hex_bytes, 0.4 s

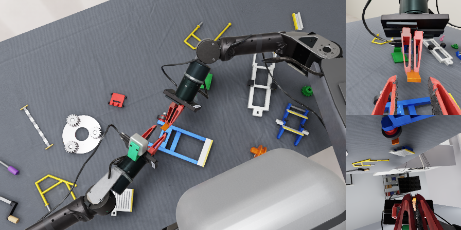R -9 755 163, -43 51 -74, 80 -15 -57, 5. L -43 739 122, 60 23 77, 80 -15 -58, 29. Camera 923, 0 97 23, 100 0 0

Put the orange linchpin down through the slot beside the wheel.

800800800800800800FFF80280284D804800807B1B
